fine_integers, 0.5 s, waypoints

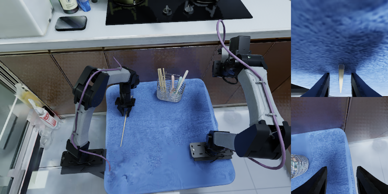R 298 -350 254, 58 -8 -81, -13 -99 0, 35. L 221 107 15, -49 8 -87, -15 -99 -1, 25. Camera -186 10 840, 53 -2 -85, -6 -100 -1
29794,-34974,25424,29446,-1985,9455,3472,22117,10667,1467,-29868,2162,7949,2499

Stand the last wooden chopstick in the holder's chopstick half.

29752,-34947,25373,29439,-1978,9466,3516,22117,10667,2467,-29868,2162,7949,0
